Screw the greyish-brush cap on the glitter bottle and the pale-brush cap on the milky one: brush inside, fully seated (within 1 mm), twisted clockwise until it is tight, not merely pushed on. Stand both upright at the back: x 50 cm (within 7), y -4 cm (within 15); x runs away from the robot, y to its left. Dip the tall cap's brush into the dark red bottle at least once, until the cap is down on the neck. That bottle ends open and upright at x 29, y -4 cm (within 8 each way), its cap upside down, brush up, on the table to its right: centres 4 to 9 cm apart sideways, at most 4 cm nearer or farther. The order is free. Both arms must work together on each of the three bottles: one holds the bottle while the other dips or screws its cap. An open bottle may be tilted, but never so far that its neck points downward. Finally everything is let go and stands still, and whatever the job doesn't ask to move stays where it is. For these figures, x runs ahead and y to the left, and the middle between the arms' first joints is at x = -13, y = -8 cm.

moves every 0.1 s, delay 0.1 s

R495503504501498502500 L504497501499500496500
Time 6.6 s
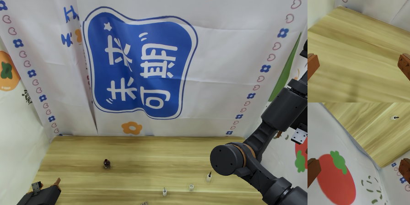C542 R596627342499600501427499568072e551615325 L387704356498540592595473514072e399708222

R489507507502496503500 L506493502497499492500
R476515513503492508500e478493485 L518492504493499482500
R466522520504489512500e473492481 L531493506489499473500
R458527521504490515495 L543493504485500472500
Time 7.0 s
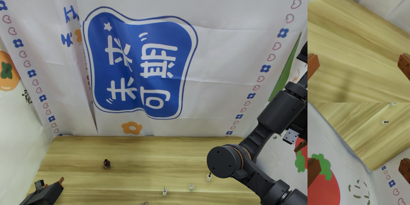C542 R589631347489599505422488561072e547614322 L394703357507550586588456518072e401710230

R456531522504491517495 L551496501483501472500
R456534520502494519495 L555496497485504478500
R456537517499498520500 L557498491487508484500
R458539514497502520494 L557500485490513490500
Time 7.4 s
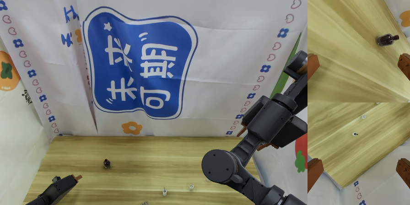C542 R571645357462592508423463551067e540615317 L416703354531564570569434529072e409711250

R460541511495504521495 L556499481494517495500
R462544507492509521494 L556499476499521498495
R464545504490513521495 L554500472503524500495
R468547499488517522493 L552502469507526501500
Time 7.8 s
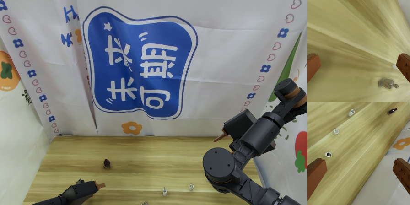C542 R554662363435575508444445562060e537620314 L442703345554566553572431512069e413711253

R471548495485521522495 L551501467511528501500
R477548490483525522494 L549501465515529501500
R482547485482528522495 L547501465519529500500
R487545481483530522494 L545503463522529499500
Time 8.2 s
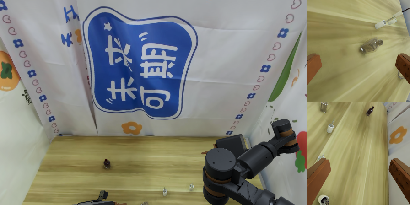C542 R543682361417552521490449586053e535627312 L464703330573558537568436465068e406712245

R492543478483530521495 L543503463524528499500
R497540476484531520494e500508499 L543503464525526498500
R501537475485531520500e503508502 L543503465527526496500
R502531477487528519500 L543506466528523495500
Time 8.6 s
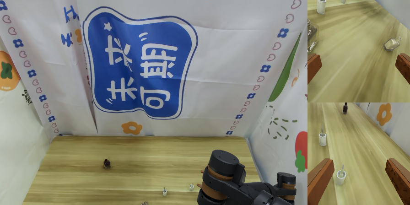C542 R540699353421533551545475586047e533631310 L484704314588543521540459418068e393713239

R504528478489525516500 L544508468528521494500
R502521485492517510500 L544510475523516494495
R499514492495510506500 L543512484519511495495e512501501
R498506496498504503500 L531510491510506497500e521501496
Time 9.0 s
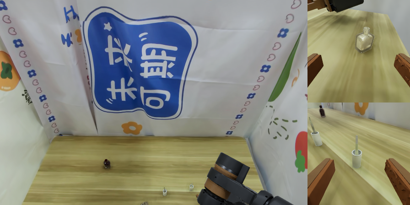C542 R541709346435526572574497568046e535636311 L504708301595530508510495401065e386712240

R499503497 L519506500502501498500
R499502499 L509502502
R499502499 L502499502e506500496
R499501498 L500498503e505500496
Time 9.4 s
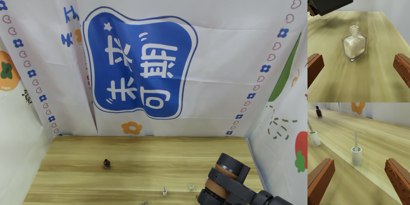C542 R541710345437526573575499566046e535636312 L511711299596527506506501400064e391713239

R498501498 L500498503
L501498502
L501498502
L500499502
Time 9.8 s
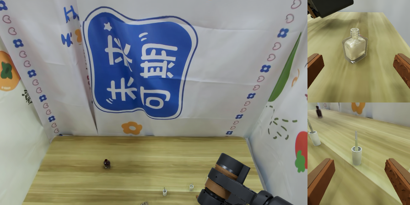C542 R541710345436526573575499566046e535636312 L511711299596527506506501400064e392713239

hold
hold
hold
R494505505 L507503501500496500500
R488510509 L513506502500492500500
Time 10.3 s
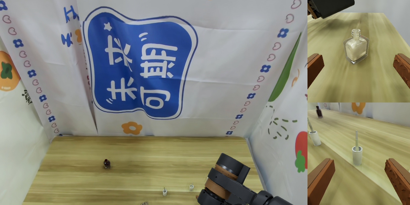C542 R541710346436526573575499566046e535636311 L512711300596527508508501400064e394712237

R485511512500500500495 L519507501499493500500
R483511514500500500495 L523507502499495500500e536493477
R486507512501500501491 L521505502499497499492e532494485
R490504510501499501492 L517503503499499499492
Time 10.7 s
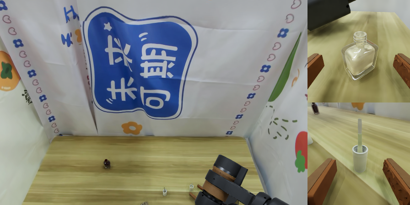C542 R535715351437526573575500566040e533636310 L520713300595527516517501401061e405711228

R493503508500499500492 L513503502500500500493
R494502506500500500494 L511502502500500500495e516496497
R496501503500500500467 L506501501500500500460e512497496
R499500501500500500469 L501500501500500500460
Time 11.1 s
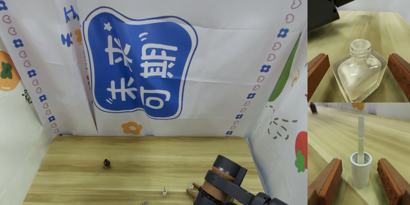C542 R532717354436526573575500566027e533635309 L525715301595526517517501401048e412710227

R500500500500500500478 L500500500500500500460
R500500500500500500486 L500500500500500500463
R500500500500500500486 L500500500500500500463
R500500500500500500486 L500500501500500500463
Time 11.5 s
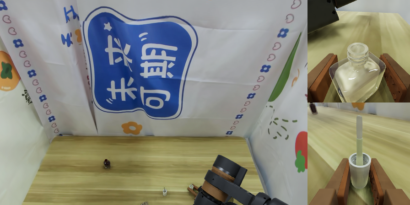C542 R532717354436526573575500566015e533635309 L526715302595526517517501401037e413709227

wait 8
L500493501
L500486502
L501481519498498508490
L501477535497498514490e554489525
L502470549498498512490e553488544
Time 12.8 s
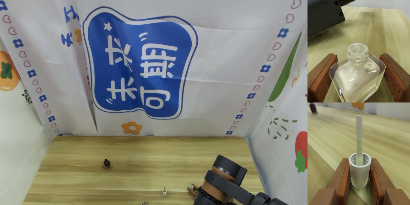C542 R532717354436526573575500566015e533635309 L525709308591539516517500401037e423707235

L501471556498498511490
L499472559499498508490
L498473560500499506490
L497475561501500503490
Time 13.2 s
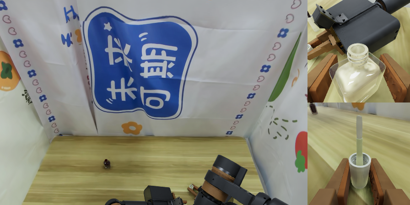C542 R532717354436526573575500566015e533635309 L525699333584552517520500402037e439701258

L496475561501501500490
L494478560501502498490
L493478562502501496490
L493479561503502492490
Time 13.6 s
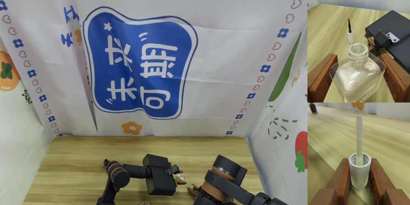C542 R532717354436526573575500566015e533635309 L523691355585551515518499402037e441693280

L492481560503503489490
L491484554502503488490
L492485550502503488490
L494490535502502491490
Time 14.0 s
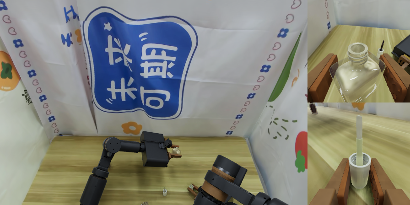C542 R532717354436526573575500566015e533635309 L521683382594532511512500401037e435684300

L496493520501501494490
L499497509
L500499503
hold
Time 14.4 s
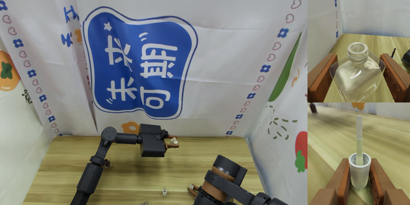C542 R532717354436526573575500566015e533635309 L520681387596527510511500401037e432680306

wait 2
R499492500502499499490
R499484501504498498490
R499473504518492490490
R499463507531486483490
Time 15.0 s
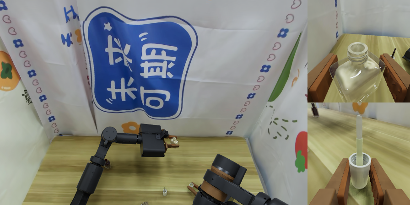C542 R532711355435522572573491568015e532634309 L520681387596527510511500401037e432680306

R498461509537484480490
R497461510541484479490
R496462511543486480490
R495463513545488481490e506506504
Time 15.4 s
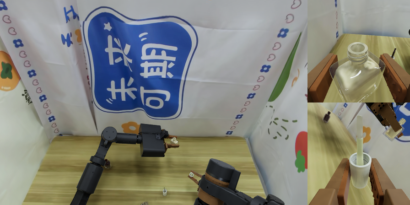C542 R531694359423504563544432558015e531637307 L520681387596527510511500401037e432680306

R495464514545490482490e507505506
R496464516546491484490
R493465517547492485490
R493467518547494486490
